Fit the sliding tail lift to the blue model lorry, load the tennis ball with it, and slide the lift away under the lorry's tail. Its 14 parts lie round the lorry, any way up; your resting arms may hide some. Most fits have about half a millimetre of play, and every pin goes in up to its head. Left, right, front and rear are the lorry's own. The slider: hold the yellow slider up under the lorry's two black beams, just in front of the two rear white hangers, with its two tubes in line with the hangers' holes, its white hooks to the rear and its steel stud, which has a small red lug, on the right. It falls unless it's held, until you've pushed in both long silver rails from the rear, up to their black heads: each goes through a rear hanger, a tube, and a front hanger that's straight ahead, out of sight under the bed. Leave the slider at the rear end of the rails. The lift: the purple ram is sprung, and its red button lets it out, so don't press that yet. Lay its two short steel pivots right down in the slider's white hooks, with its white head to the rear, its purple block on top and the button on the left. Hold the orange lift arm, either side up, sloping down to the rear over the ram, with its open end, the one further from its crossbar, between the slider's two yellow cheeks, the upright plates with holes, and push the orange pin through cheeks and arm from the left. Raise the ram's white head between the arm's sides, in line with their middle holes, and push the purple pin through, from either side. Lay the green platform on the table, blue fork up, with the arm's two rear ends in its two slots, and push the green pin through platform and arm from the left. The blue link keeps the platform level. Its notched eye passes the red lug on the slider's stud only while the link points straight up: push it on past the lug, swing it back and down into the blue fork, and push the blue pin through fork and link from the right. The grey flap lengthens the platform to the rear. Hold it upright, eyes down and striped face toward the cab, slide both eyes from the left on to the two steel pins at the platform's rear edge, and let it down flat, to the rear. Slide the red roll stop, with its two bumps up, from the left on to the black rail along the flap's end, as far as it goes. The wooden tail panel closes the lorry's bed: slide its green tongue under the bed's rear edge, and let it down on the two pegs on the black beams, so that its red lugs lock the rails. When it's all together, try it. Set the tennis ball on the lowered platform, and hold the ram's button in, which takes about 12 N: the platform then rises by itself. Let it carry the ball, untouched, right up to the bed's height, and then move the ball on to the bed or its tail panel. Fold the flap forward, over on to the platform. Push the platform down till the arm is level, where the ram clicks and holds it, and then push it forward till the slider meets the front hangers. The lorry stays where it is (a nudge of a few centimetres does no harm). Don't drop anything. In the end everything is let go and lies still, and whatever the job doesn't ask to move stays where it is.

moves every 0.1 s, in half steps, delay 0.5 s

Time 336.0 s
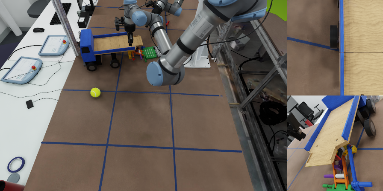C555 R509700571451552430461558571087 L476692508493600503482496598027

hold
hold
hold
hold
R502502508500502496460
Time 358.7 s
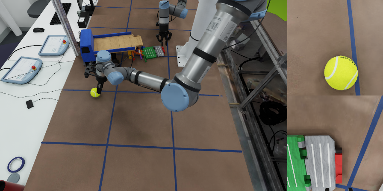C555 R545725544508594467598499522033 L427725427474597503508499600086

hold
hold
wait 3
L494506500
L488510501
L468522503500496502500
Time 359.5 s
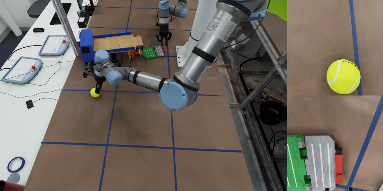C555 R545725544508594467598499522033 L425724427475597502507500600086

L450532506
L446544507500494502500
L448554506500494500500
L460560504
L470564505
L482558505
L490552508
L496538508
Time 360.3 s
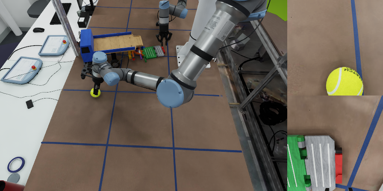C555 R545725544508594467598499522033 L420728427474597501506500600086

L500526508
L502516506
L504512506
L504508506
L504504506
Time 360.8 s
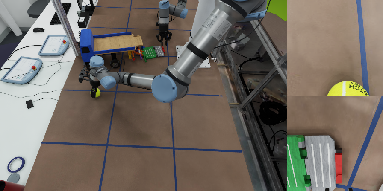C555 R545725544508594467598499522033 L415736427474596501504500600086

L502502504
hold
hold
hold
hold
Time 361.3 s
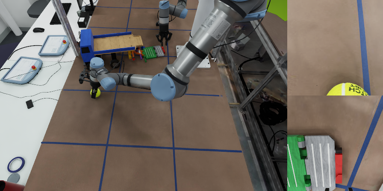C555 R545725544508594467598499522033 L415738427474597501504500600086

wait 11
R496496508 L500498498500500502460
R493490518502500502500 L500498498500500502460
R484476545504498504500 L500498498502500500460
R475464569508498504500
R463444606514498507500 L500500500500500500460
R452428634518498509500 L500500500500500500460
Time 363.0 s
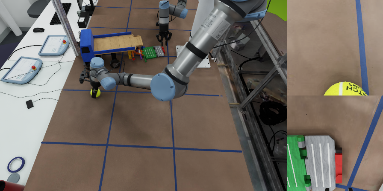C555 R545725544508594467598499522033 L415738428474597501504500600086

R444414665525498511500 L500490500500500500460
R437402683529498511500 L500480500500500500460
R433396697533498510500 L500460500500502500490
R431390703532500508500 L500442500500504500490
R432390705532500506500 L508434504496526496490
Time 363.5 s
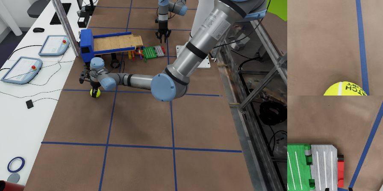C555 R542721551507595469597500522033 L415738427474597502504500600068

R433390703530502505500 L514432509494544494490
R439396691526502503500 L541414522492566492490
R442404677522504501500 L564398535490580490490
R453418650518504499500 L599378553492590490490
R460430628514504499500 L625364568492594490490
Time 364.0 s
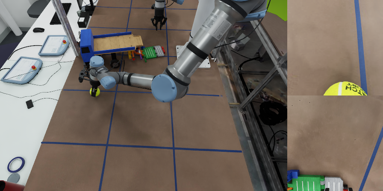C555 R532707578501599483597503523033 L415734427474596502505500600068

R470448595510502500500 L650362585494594492490
R477462571506502500500 L667364596494592492490
R486476547 L677376608496588494490
R491486528 L688390619498584494490
R497492516 L692406633498582494490
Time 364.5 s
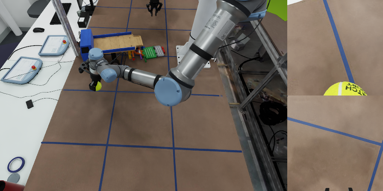C555 R522692606499600497597501523033 L422721431479598506538503593068

R498496508 L695418641500580494490
R500498506 L693430649500578494490
L691440653502576494490
L690454661502572494490
L686462667504572496490
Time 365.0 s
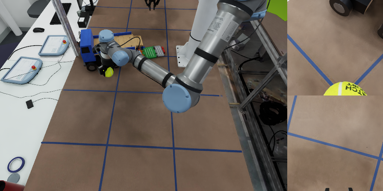C555 R519686616499600500598501522033 L445701446486598511575503566068

L680474676504570496490
L677484680504568498490
L669502686506566498490
L663518691506566498490
L651542695508564498490
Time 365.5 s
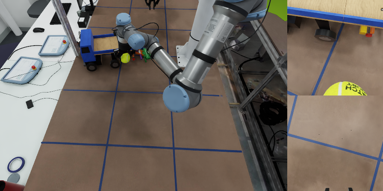C555 R519685616500600500598500522033 L473690468494599515595501531068

L639562698508562498490
L623588694508556498490
L607606691508554498490
L591626682508548498490
L578638673508546498490
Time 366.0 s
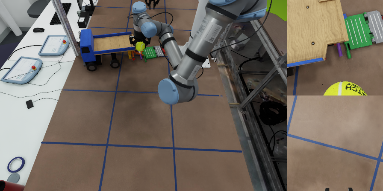C555 R519685617500600500598500522033 L498688494501598518600499497068

L565640653506542498490
L554638634506538498490
L543622602506534500490
L536608576506532500490
L526594549504524500490
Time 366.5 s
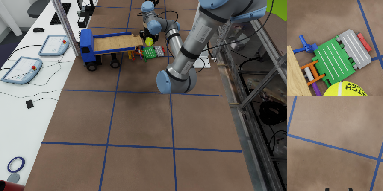C555 R519685617500600500598500522033 L515701523508597521595499468068

L519586531504516500490
L515574517502510500490
L511566512
L510552508
L508540506
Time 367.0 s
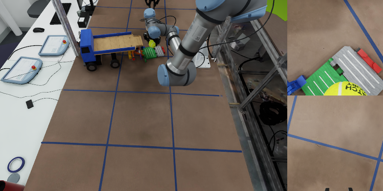C555 R519685617500600500598500522033 L521719540512597522588500452068

L508526506
L508516504
L510510504
L510506504
L510504504
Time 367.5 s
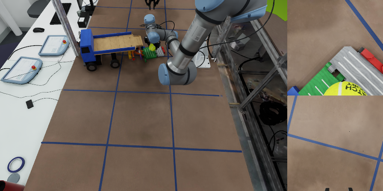C555 R519685617500600500598500522033 L522731543513597522584501446068

L510504504
L508504504
L506502502
L504500502
hold
